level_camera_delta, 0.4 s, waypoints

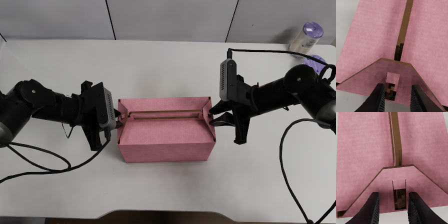R 120 658 278, -64 76 2, 6 2 100, 24. L -118 653 268, 62 77 15, 24 0 -97, 22. Camera 863, 1 91 40, 100 -1 0

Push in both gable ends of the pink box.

R523499507502500500513 L475502505500498500515
